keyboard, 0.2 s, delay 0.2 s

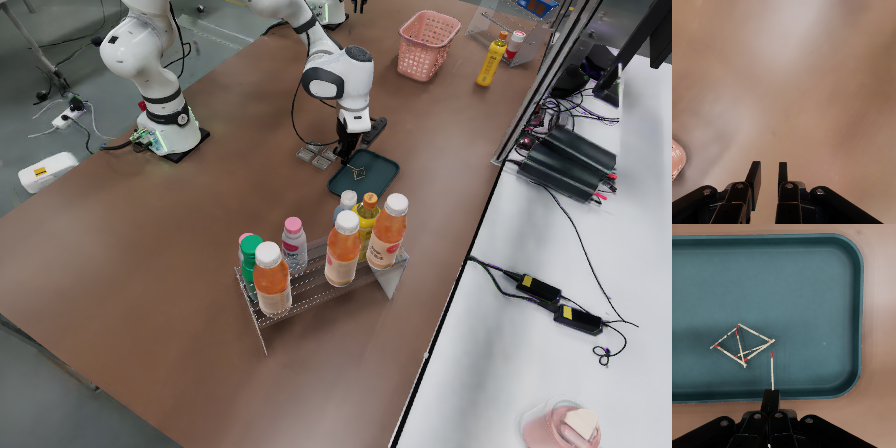R 81 820 851, -1 100 -1, -53 -1 -85, 0. L 117 592 1380, 0 100 -8, -99 -1 -13, 18. Camera 884, 5 81 59, 100 -6 0

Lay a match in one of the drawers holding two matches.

R> r1 x1 L> x1
